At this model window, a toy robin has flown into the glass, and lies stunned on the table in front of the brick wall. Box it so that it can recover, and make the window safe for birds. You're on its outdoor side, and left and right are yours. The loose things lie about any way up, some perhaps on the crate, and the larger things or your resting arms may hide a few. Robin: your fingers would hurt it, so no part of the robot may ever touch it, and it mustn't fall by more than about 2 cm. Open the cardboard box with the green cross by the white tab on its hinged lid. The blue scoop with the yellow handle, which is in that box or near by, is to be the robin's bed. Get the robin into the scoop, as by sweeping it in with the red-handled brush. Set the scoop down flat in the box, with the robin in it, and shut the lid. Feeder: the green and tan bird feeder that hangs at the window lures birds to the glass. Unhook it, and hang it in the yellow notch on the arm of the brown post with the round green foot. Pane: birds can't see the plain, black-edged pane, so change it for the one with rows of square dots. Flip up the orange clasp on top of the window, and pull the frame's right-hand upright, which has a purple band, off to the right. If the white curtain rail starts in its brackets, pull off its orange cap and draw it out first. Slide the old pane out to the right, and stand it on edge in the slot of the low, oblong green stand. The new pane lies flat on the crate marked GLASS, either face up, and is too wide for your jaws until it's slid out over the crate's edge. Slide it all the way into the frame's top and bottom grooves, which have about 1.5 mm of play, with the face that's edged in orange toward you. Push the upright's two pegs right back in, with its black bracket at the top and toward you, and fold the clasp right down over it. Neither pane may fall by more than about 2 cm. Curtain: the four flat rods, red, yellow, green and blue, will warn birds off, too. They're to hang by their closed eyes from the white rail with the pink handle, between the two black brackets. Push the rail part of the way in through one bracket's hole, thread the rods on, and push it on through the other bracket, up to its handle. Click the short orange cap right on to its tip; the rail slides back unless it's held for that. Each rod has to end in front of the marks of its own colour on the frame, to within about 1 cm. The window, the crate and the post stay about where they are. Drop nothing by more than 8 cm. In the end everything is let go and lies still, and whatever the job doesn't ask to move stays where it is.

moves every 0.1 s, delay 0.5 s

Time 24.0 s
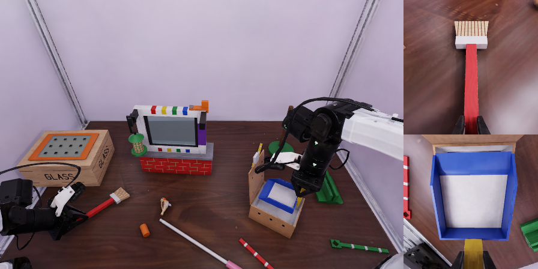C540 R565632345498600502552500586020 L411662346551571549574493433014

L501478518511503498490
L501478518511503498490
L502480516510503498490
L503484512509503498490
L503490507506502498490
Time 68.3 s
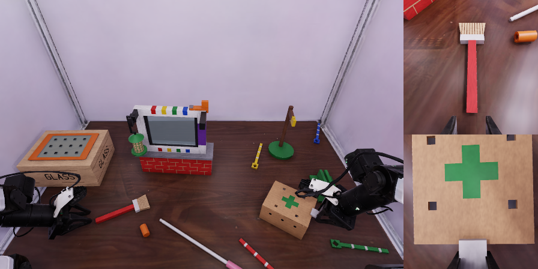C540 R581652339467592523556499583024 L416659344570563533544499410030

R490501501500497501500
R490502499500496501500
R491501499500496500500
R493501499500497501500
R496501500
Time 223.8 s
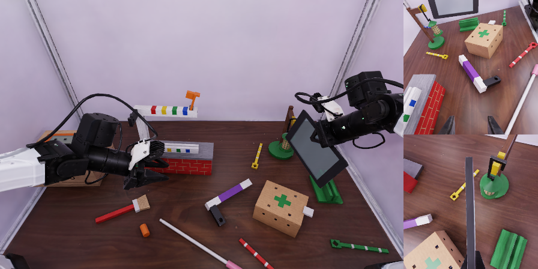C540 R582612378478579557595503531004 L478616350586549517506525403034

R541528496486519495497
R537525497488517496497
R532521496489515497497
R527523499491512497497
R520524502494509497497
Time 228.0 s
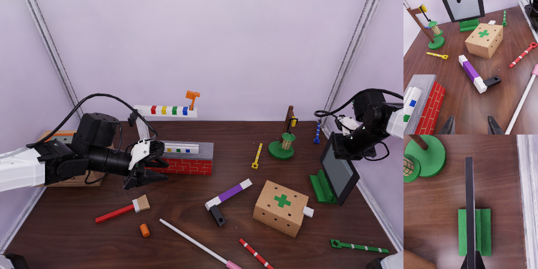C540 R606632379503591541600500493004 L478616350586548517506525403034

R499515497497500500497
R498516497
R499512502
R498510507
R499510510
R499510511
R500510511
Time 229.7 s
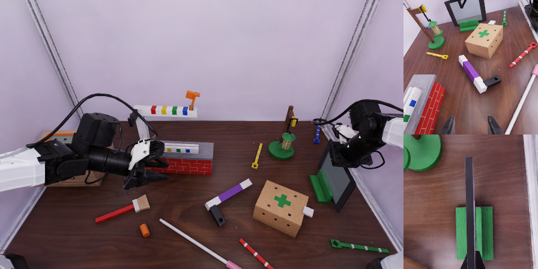C540 R606639378503592540600500493004 L478616350586548517506525403034

R499505506
R499503504
R499503503
R499503502
R499502502
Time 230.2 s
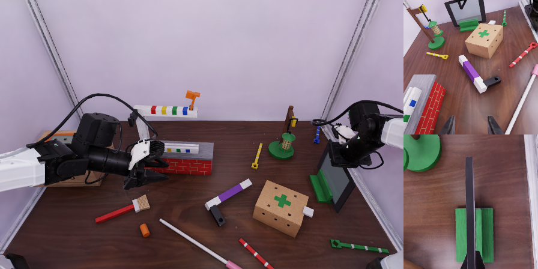C540 R606640378503592540600500493004 L478616350586548517506525403034

R499502502500500500540 L489506501499503506500
R499502502500500500540 L478512503498506511500
R499502501499500500540 L466513511498505514495
R500500497499500500513 L461517514496504515495
R500499496499500500508 L461522512494503516500
R500499496 L462522512494502515495
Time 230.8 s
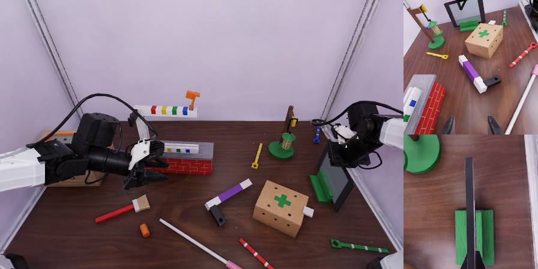C540 R606640379503591541600500492008 L478616350586548518506525403034

R500499496 L462521512494501515495
R500499496 L461520513495500515500
R500499496 L470519507494501512500
R500499496 L470518508494500512500
R500499497 L468518510494500513500
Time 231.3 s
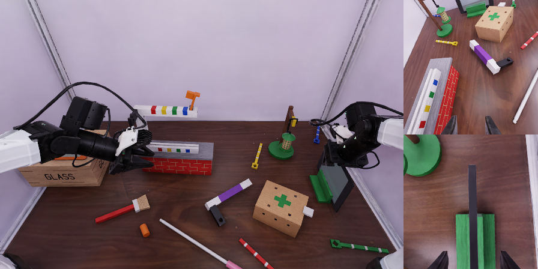C540 R606641380503591541600500492054 L464614361578558521504530405027

R500499497 L462517516494498514500
R500498498 L470517509494499511500
R500489493499500500500 L470519507493499511492
R500481488 L468519508493500512492
R499474484497500500500 L462516516493498513495
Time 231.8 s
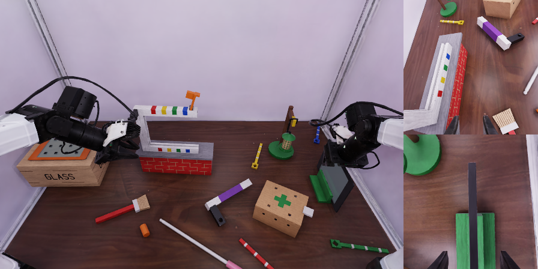C540 R606641380503591541600500492054 L452615369571566524503531405025

R500470486 L458517519493497514495
R500469490 L458518515493498514500
R500473490 L459519513492498514500
R500478492 L459519513492498514500
R500480495501500500500 L459518514492497514500
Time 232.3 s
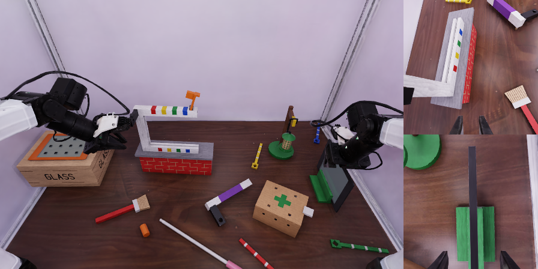C540 R605639376503592538600500492054 L440615379562573528504533406017

R501481497 L459519514492497514500
R501485500 L470518505491498511500
R501486503 L470518506492498511495
R501489506503500500500 L469518508492497511495
R501490507503500500500 L463518515493495512500
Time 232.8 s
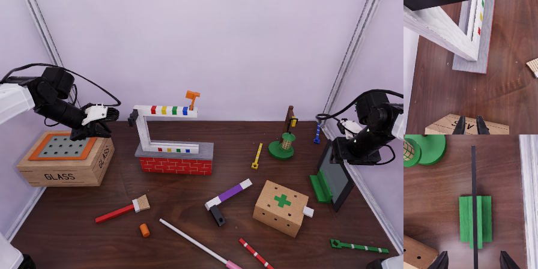C540 R605630372503593538600500492054 L425616391550580533505535406013

R502490507504500500500 L468519510493495511500
R502490507504500500500 L468521509493494511500
R502490507504500500500 L468521510493494512500
R501491507503500500500 L462519516494493514500
R501492507 L469520510493494511500
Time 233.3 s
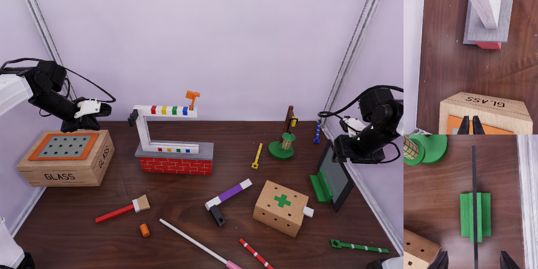C540 R605627370503593538600500492054 L413616400539585536506537407006

R501493507 L468522509492493512494
R501497505 L467523509492493513494
R500501503 L463522514494492514500
R500502501 L460525514493491515500
R500502501 L461526513493491514500
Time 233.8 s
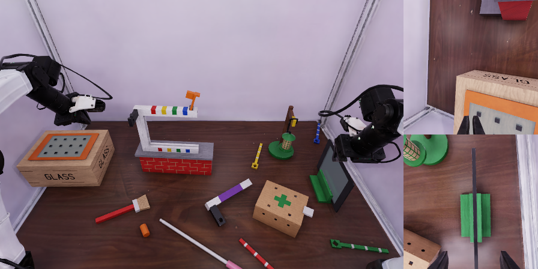C540 R605626371503592539600500492054 L401618410525588541509540409006

R500502501 L466523512494492513500
R500502501 L473521507493494510500
R500502501 L477519504494495508500
L481518503494496507500
L484519500493497506500
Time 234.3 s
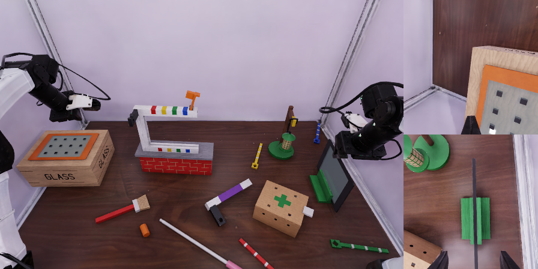C540 R605624372503591541600500492054 L391621417511590543512542410000

L487519500493497505500
L489519499493498504500
L490519496492498503500
L491519496493498502500
L491519497493498502500
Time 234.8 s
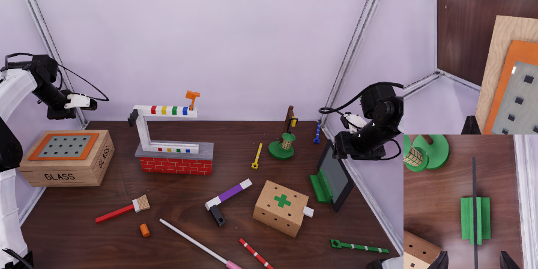C540 R605625372503592540600500492054 L382623424498590545514544411000

L493520496493498502500
L495519496493499502500
L496518493492499501500
L497516493493499501500
L497516492493499501500
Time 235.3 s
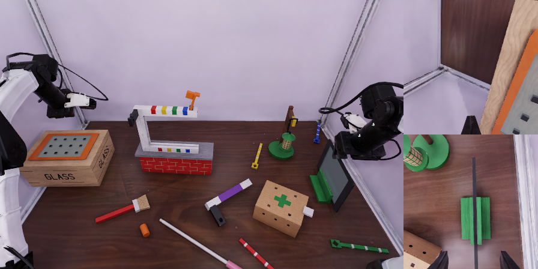C540 R605625372503592540600500492054 L379624427496589545514545412000

L498517490492499501500
L498517491493499501500
L499515492494500501500
L499510495496500500500
L500505497
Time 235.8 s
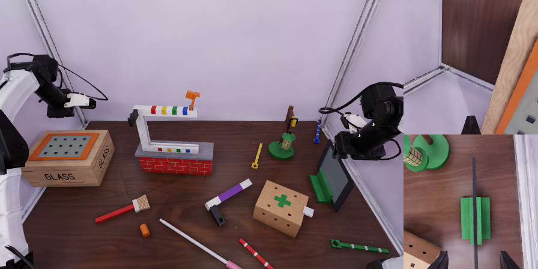C540 R605625372503592540600500492054 L378625428495589545514546412000

L500502499
hold
L500498501
L500497501
L500497501
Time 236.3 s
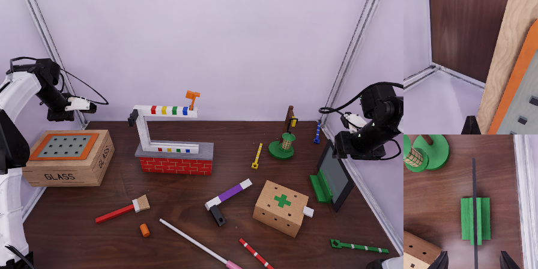C540 R605625372503591540600500492054 L378629425494592540515540410000

L500497501
L500497501
L501497501
L501497502
L501498501
L501497501
L501498501
L501498501
L501498501
L501498501
L501498501
L500502507505500501500
L499506513508500502500
L500513508506500501500
L500508505506500501500
L500499503506500501500
L500494503506500501500
L500492504506500501500
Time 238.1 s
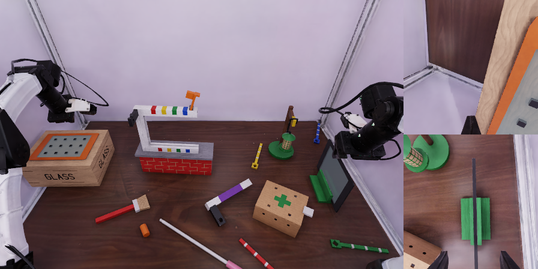C540 R605625372503591540600500492054 L377633426494592539515539409000

L500495503504500501500
L501498502
L501498501
L501501499501500500500
L501503497499500500500
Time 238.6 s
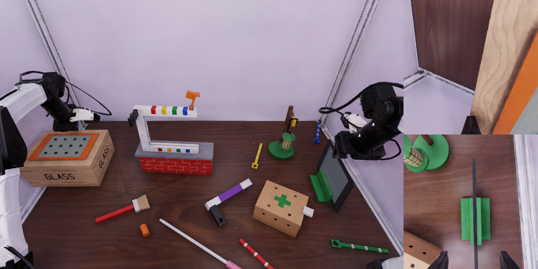C540 R605625372503591540600500492054 L377640426494591540514540410000

L501506496
L502508495497500500500
L501508495
L501508495
L501508495
